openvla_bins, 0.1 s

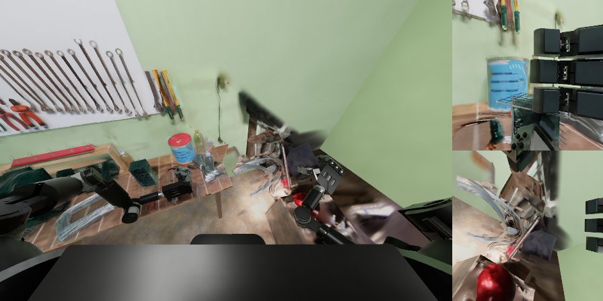R 488 106 762, -19 14 97, -98 7 -20, 114, tips -112 -40 144, -161 -173 131, -136 -196 131, -109 -214 122. L -302 187 882, -33 -56 76, 72 -67 -18, 0, tips -113 78 119, -80 74 106, -55 90 106, -34 108 99. Base. Camera 837, -1 -73 -68

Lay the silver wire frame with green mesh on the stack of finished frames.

128 128 128 128 128 128 255 128 128 128 128 128 128 128 128 128 128 128 128 128 129 129 128 128 128 0 128 128 128 128 128 128 128 128 128 128 128 128 128 128 128
